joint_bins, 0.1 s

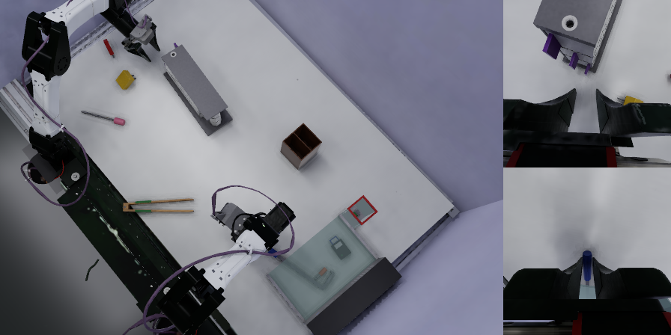R joints 4 97 59 -53 -13 -99, 279 -280 20, -5 23 -97, 97 23 1, 18. L joints 23 129 102 -75 52 104, 411 352 59, 19 -78 -60, -97 -24 0, 40. Camera 199 -348 1356, 15 18 -97, 75 -66 0

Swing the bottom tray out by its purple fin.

130 127 127 129 128 131 0 125 126 123 134 128 124 119
